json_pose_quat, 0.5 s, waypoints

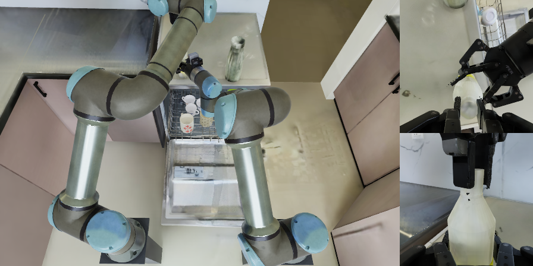R 791 119 -528, 85 46 -26, 47 -88 0, 54. L 783 118 -437, 1 -1 -100, -98 20 -1, 24. Camera -123 40 305, 51 -1 -86, 0 -100 2
{"right": {"position": [0.791, 0.119, -0.528], "rotation": [0.147, -0.769, -0.195, -0.590], "gripper": 0.054}, "left": {"position": [0.783, 0.118, -0.437], "rotation": [0.001, 0.634, -0.773, 0.006], "gripper": 0.024}}

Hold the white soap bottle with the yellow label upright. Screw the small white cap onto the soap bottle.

{"right": {"position": [0.791, 0.119, -0.527], "rotation": [0.147, -0.769, -0.195, -0.591], "gripper": 0.015}, "left": {"position": [0.783, 0.118, -0.441], "rotation": [0.003, 0.470, -0.883, 0.003], "gripper": 0.000}}
